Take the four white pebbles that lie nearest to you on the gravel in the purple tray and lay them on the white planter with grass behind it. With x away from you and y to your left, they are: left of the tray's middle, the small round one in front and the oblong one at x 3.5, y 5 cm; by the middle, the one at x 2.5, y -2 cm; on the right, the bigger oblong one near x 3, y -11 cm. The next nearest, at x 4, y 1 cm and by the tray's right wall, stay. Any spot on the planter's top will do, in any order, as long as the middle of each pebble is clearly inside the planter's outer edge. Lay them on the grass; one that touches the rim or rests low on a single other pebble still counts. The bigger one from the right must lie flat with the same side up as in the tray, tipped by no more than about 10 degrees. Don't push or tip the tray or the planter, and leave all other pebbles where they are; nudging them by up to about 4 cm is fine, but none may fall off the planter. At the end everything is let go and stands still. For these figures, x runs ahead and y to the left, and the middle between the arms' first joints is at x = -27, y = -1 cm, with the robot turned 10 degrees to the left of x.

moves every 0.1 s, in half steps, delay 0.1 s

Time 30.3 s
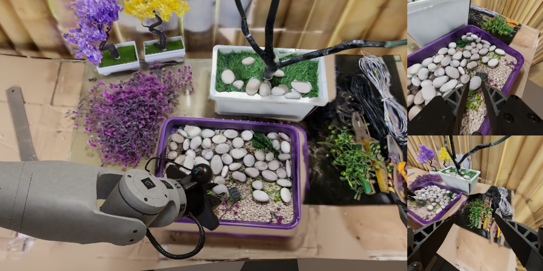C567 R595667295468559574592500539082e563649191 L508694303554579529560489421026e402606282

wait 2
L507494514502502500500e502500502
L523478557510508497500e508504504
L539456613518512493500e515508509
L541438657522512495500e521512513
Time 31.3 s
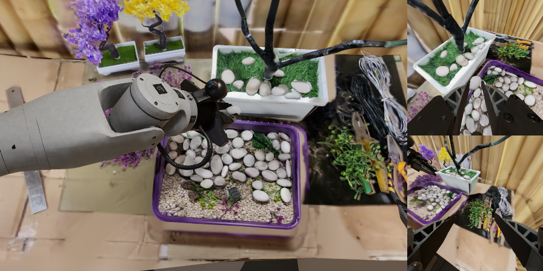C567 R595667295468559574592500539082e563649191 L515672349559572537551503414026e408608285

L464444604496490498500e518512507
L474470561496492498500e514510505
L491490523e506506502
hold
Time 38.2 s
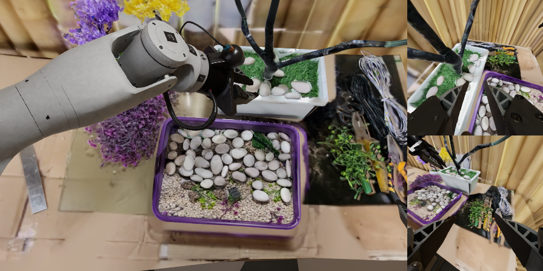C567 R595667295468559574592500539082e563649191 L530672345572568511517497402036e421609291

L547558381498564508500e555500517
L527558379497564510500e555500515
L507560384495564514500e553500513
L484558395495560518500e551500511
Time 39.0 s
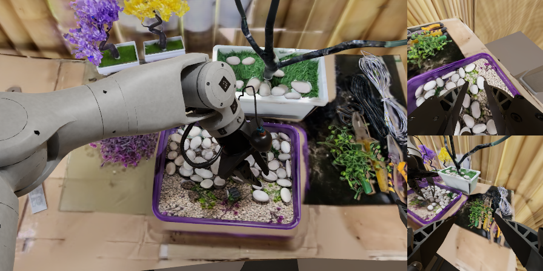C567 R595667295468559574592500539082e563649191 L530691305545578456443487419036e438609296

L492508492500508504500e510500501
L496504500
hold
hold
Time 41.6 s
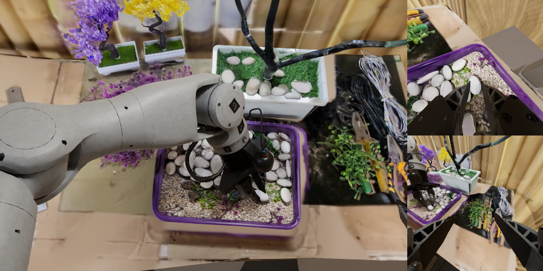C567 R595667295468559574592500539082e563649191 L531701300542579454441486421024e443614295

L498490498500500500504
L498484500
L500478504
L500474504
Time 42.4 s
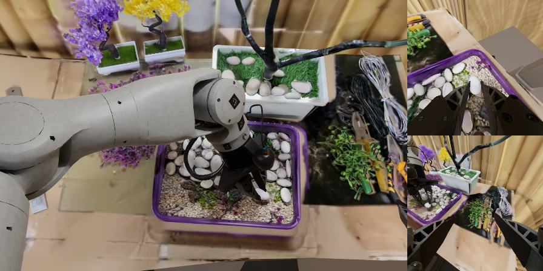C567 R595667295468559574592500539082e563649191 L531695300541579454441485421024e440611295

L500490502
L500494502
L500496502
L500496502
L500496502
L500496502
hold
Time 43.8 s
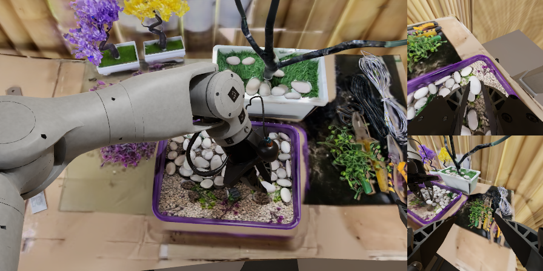C567 R595667295468559574592500539082e563649191 L537690306553576463452491413024e437613294

L545436615504430474500e451542475
L513432643503422478500e446546471
L468436658503420484500e444546465
L428442658503422488500e444542461
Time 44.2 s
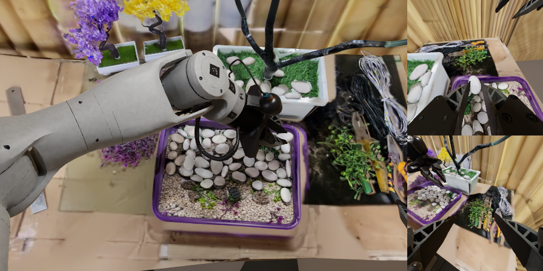C567 R595667295468559574592500539082e563649191 L541676335573568502504498400024e427620289

L395456644502426494500e446536461
L385470619502438500500e454530463
L397482584500454502500e466522470
L433492548500472500500e479514481
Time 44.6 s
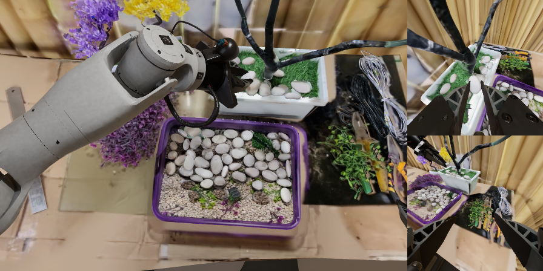C567 R595667295468559574592500539082e563649191 L519668360566567535547500412024e419625283

L473500514500490500500e490506491
L496504500
hold
hold
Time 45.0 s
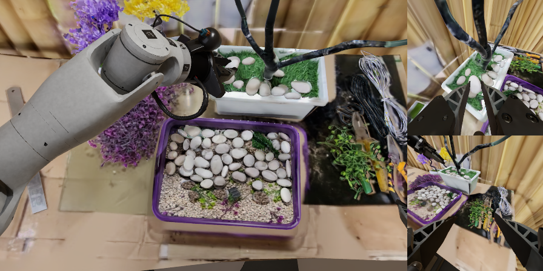C567 R595667295468559574592500539082e563649191 L516668362564567538551500414024e417627282

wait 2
L506510504
L513518509
L515524509
L517522509
L515522511
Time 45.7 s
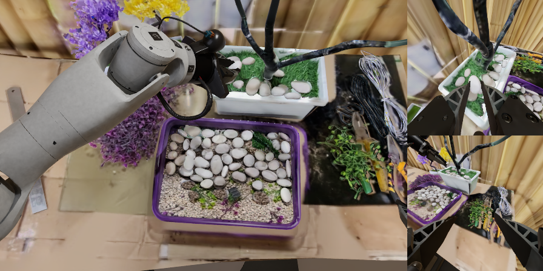C567 R595667295468559574592500539082e563649191 L518672364564567538551500414024e420627283

L515522511
L513522511
L513522509
L514524507
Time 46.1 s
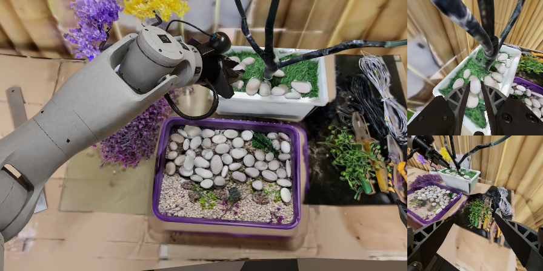C567 R595667295468559574592500539082e563649191 L521676366564567538551500414024e424628284

L514526507e515496509
L510524505e512496507
L504518506
L504510506
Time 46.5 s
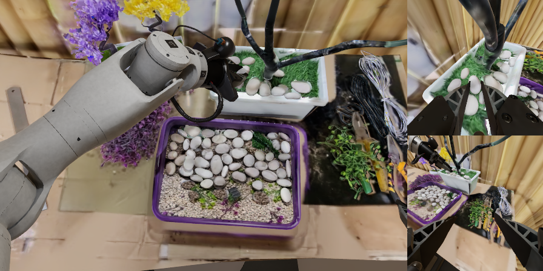C567 R595667295468559574592500539082e563649191 L523681367564567538551500414024e426628285

L502508502
L500504500500500500514
L500504500500500500509
L500504500500500500505
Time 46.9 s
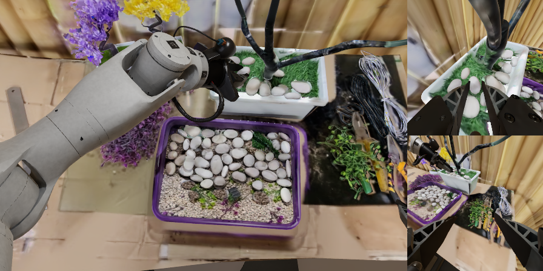C567 R595667295468559574592500539082e563649191 L523681368564567538551500414034e427628285

hold
hold
hold
L498496500
L496488498
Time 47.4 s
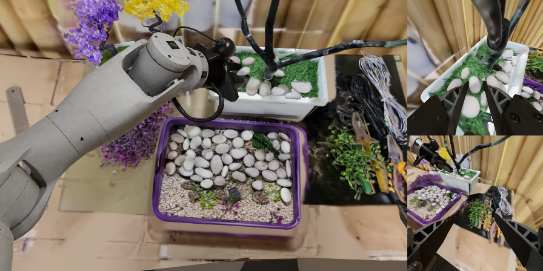C567 R595667295468559574592500539082e563649191 L523682367564567538551500414033e427628285

L492478498
L490472497
L486472497502498500510
L484474495502498500510
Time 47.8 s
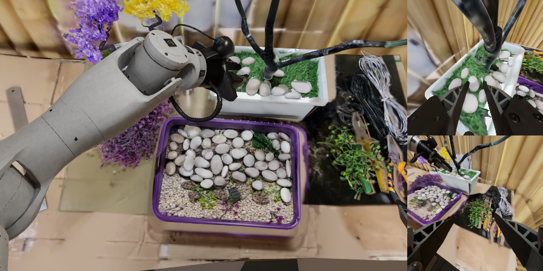C567 R595667295468559574592500539082e563649191 L522678366564567538551500414037e424627284

L484476493500500500507
L482480493
L480478493
L481478491
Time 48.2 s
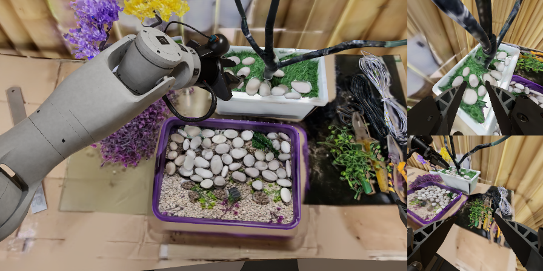C567 R595667295468559574592500539082e563649191 L518674364564567537551500414043e421627283

L488486495
L494494500
hold
hold
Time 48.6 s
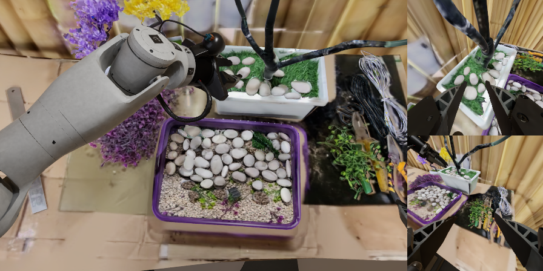C567 R595667295468559574592500539082e563649191 L517672363564567538551500414043e417626282

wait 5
L490496495e488502493
L465484480500500498500e463504478
L434470464e436504458
L417462451e423500447
L423464451e429496448
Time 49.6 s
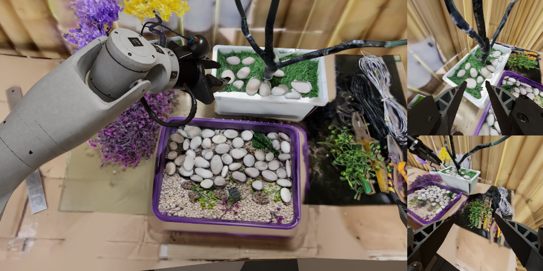C567 R595667295468559574592500539082e563649191 L506667357564567538551500414043e409626277

L448476463e452494463
L477492483e479498483
L496500494
hold
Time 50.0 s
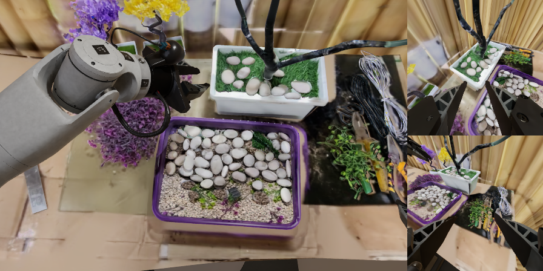C567 R595667295468559574592500539082e563649191 L500664353564567538551500414043e402626271

hold
hold
hold
hold
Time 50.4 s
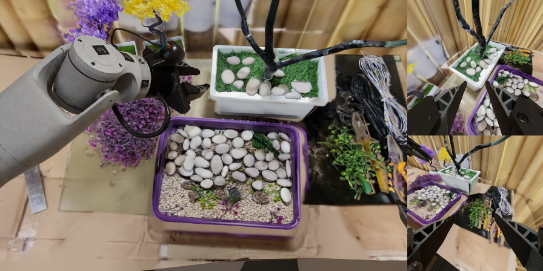C567 R595667295468559574592500539082e563649191 L500664352564567538551499414043e402626271

hold
hold
hold
hold
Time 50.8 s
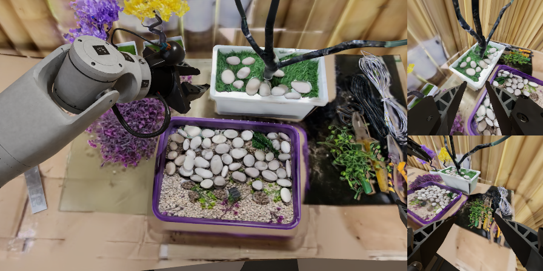C567 R595667295468559574592500539082e563649191 L500664352564567538551500414043e402626271

hold
hold
hold
hold
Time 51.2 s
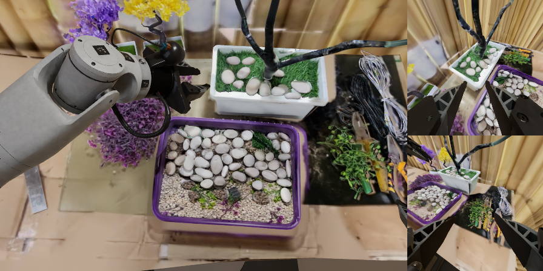C567 R595667295468559574592500539082e563649191 L500664352564567538551500414043e402626271

done
